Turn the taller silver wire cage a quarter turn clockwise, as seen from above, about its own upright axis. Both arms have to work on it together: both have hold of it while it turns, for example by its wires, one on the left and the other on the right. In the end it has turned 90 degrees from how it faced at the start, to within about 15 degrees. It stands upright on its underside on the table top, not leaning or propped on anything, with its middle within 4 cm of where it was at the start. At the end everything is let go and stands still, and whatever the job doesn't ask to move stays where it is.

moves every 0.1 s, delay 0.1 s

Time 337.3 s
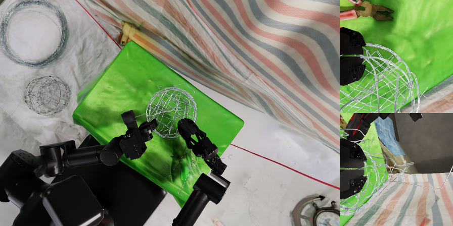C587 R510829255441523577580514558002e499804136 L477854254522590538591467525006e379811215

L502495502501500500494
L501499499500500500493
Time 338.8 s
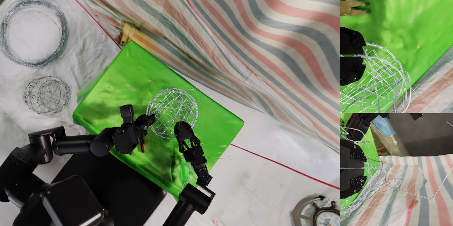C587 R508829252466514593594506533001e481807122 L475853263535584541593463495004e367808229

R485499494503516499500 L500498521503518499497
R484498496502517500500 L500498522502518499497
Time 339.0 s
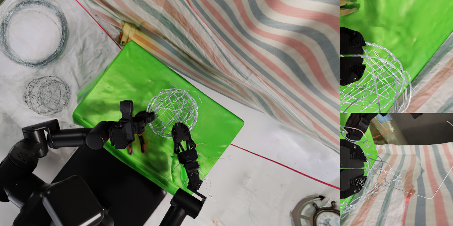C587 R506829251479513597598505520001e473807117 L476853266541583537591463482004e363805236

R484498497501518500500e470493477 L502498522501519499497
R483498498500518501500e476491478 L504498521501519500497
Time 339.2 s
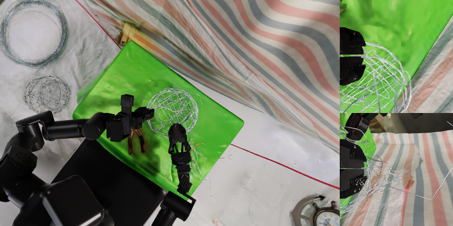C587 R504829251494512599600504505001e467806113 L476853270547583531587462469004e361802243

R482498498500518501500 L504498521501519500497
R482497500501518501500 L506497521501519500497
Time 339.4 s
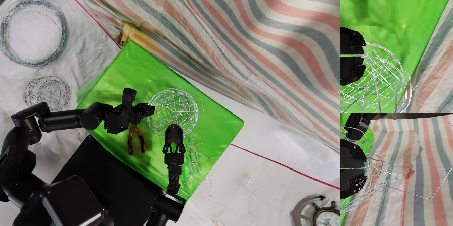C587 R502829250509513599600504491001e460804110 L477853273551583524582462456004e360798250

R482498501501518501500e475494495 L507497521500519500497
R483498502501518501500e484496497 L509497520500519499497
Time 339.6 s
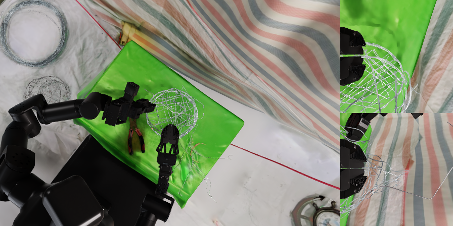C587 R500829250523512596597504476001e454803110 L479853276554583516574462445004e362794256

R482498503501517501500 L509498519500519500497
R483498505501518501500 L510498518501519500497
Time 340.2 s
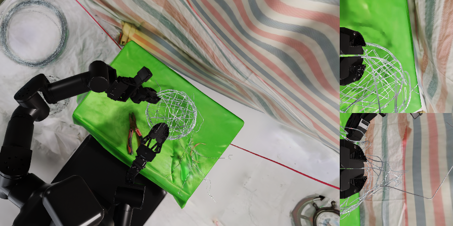C587 R493829251562512577577504437001e445804117 L486853284556582491542462418004e377781270

R488502510501513501500e518513526 L511500512501514500497
R492501507501507500500e521510517 L506500508500507500497
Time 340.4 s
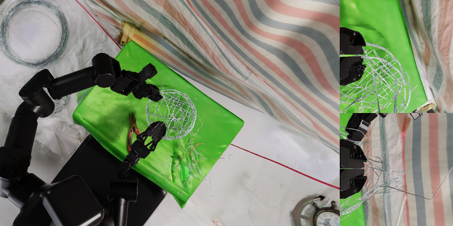C587 R491829252571513570570505428001e447806122 L488854286555582485533462414004e382777272

R494502507500503499500 L504502507500504501497
R496505504500504500500 L504506503500505500497
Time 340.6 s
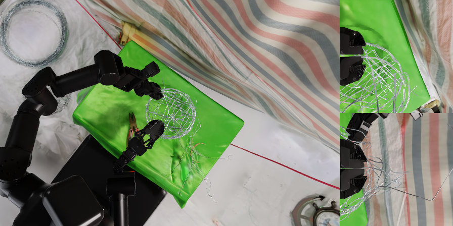C587 R490830253572512568568504427001e449808125 L489854287554582483530462413004e385776273

R497504503501504500500e513505512 L504504503500504500497
R498503503e521506508 L502504502
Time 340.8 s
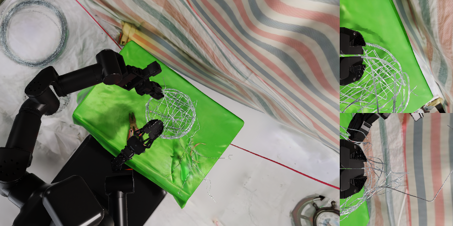C587 R489832253575513565565505424001e451808127 L490856287553583481527462411004e387775274

R499503503 L502504502
R499504502 L500505501
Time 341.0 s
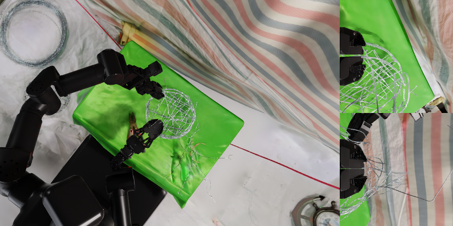C587 R490832254575512565565505424001e454809128 L490856288553583481527463411004e388775274

R499503502e518503504 L500504500
R499503502e524504505 L500504500
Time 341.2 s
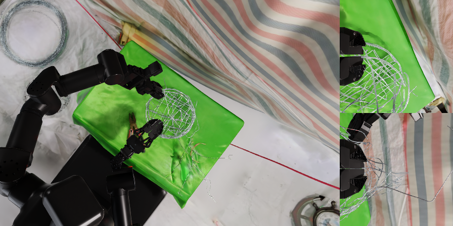C587 R490833254575512565565505424001e457810129 L490857288553582481527463411004e388775273

R499504502 L500506500
R499504501 L500505500
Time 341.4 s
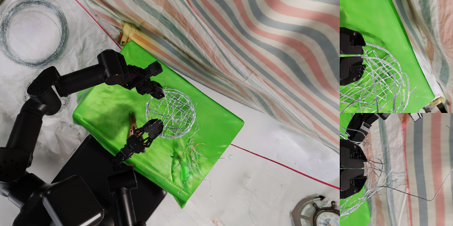C587 R489833254575511566565505425001e460810130 L490858288554582481527462411004e388775273

R500504500e506501501 L499503499
R500504499e506500500 L498503499
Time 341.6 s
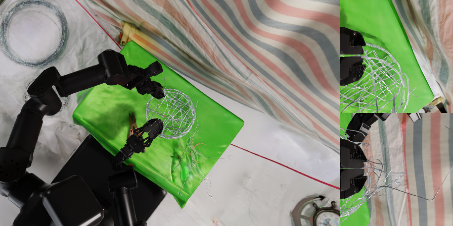C587 R489833254575511566565505425001e461810130 L491858288554582481527462411004e388775273

R500504499 L498503500
R500504499 L498503500
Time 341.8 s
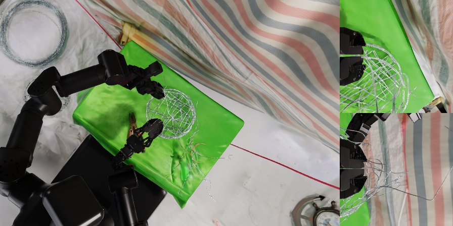C587 R489833254575511566566505425001e462810130 L491858288554582481527462411004e388775273

R500504499 L498503499
R500504499 L498503500
R500504499 L498503500
R500504499499500501520 L498502500500499500517
R500504499499500501520 L498502500500499501517
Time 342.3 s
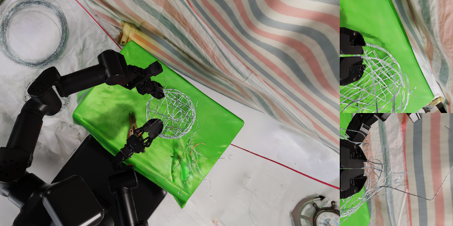C587 R489833254574511566566505425004e462810130 L491858288554582482527462411006e388775273

R500502499499500501516 L497502499500500501513
R501500500500500500507 L498501501500500500506
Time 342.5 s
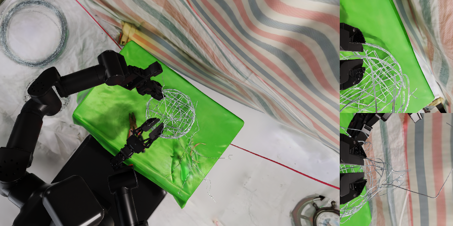C587 R489834254574512566566505425018e462810130 L490858287554582481527462412018e388775273

L499500501
hold
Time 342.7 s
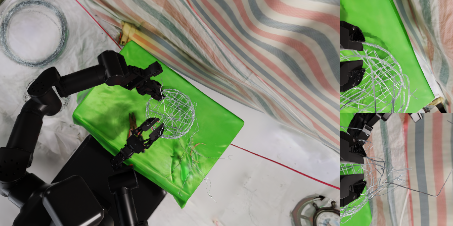C587 R489834254574512566566505425019e462810130 L490858288554582481527462412019e388775273

hold
hold
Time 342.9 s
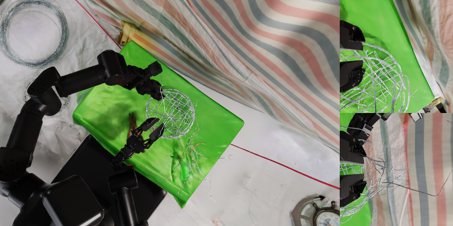C587 R489834254574512566566505425020e462810130 L490858288554582481527462412020e388775273

R494499494 L495493502
R487498488 L490485503
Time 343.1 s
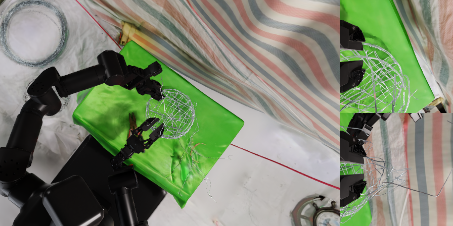C587 R489834253575511566566505425020e461810129 L489858287554582481527462411020e387775273

R478493482e506498489 L486477507
R476489481e509498489 L485476508
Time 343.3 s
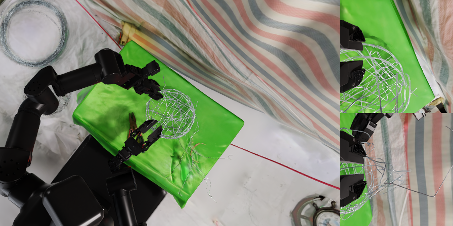C587 R485834249575513565565504424020e462810127 L486854288553582481527462412020e384774275

R480487487 L488479508
R480476486 L482475512
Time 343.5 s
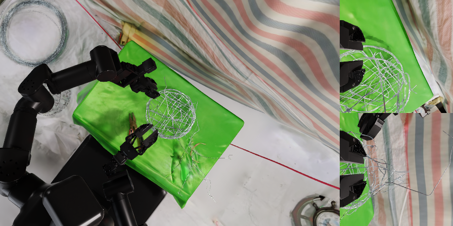C587 R481831246574512566566504425020e463809124 L483850290554582481527462412020e380772276

R479466482 L475468517
R485475489 L484477515
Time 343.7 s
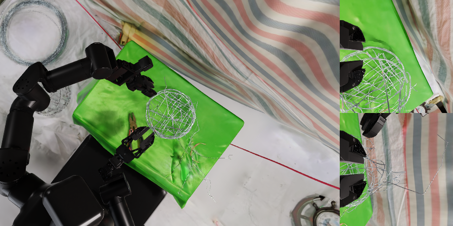C587 R477825243574512566566504425020e462809122 L478844293553583481527462412020e377770277

R495490497 L497490505
R501497500 L502498497
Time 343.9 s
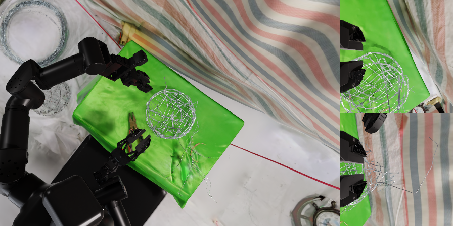C587 R475824242574512566566505425020e461808121 L477842295554582482528463411020e375768278

R501497500 L501499498
R500498500 L501499498
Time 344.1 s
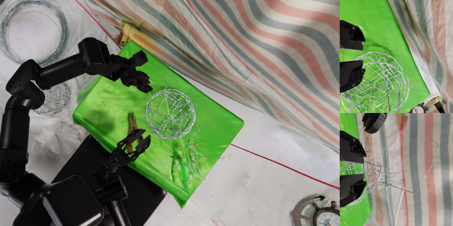C587 R475823242574512566566505425020e461808121 L477842295554582482528463411020e375768278

R500498500 L501499498
R501498500
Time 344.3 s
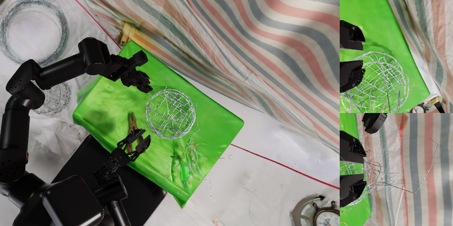C587 R475823242574512566566505425020e461808121 L477842295554582482528462412020e375768278

hold
hold
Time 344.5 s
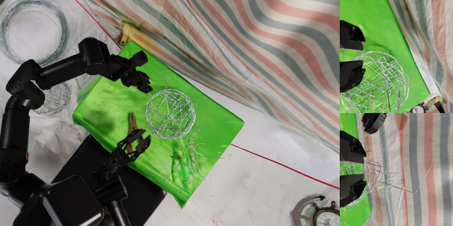C587 R475823242574512566566505425020e461808121 L477842295554582482527462412020e375768278

hold
hold
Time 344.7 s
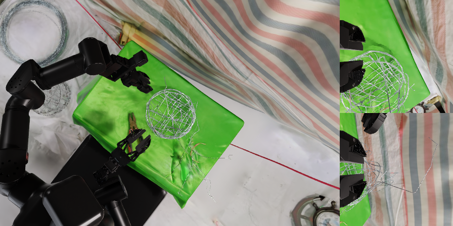C587 R475823242574512566566505425020e461808121 L477842294554582482527462412020e375768278

hold
hold
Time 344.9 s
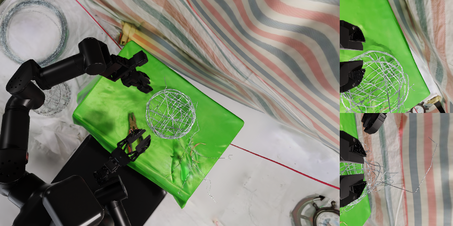C587 R475823242574512566566505425020e461808121 L477842294554582482527462412020e375768278

hold
hold
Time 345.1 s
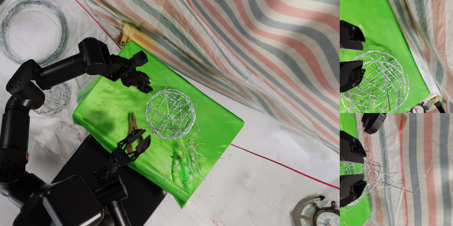C587 R475823242574512566566505425020e461808121 L477842294554582482527462412020e375768278

done
